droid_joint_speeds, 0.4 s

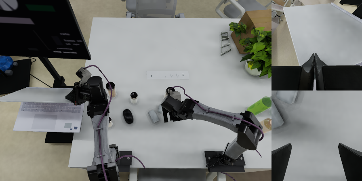R joints 57 101 74 -50 18 46, 214 -34 88, 38 1 -92, 14 -99 5, 87. L joints 10 60 53 -14 -58 26, 239 506 308, 34 92 -19, 64 -37 -68, 0. Camera -124 193 1064, 46 -1 -89, 0 -100 1

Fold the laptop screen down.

[-0.19, -0.42, -0.34, -0.07, 0.14, 0.12, 0.00, 0.37, -0.35, -0.26, -0.18, 0.54, -0.20, 1.00]
